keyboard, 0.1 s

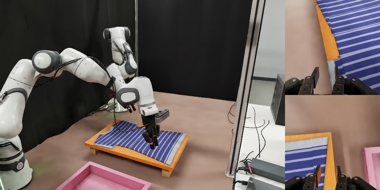R 60 593 949, 18 97 -18, -53 -6 -84, 34. L -70 585 1385, 45 85 -28, -62 7 -78, 34. Camera 768, 0 32 95, 100 0 0

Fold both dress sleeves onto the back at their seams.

R> d3 s2 i1 e1 x1 L> d1 q1
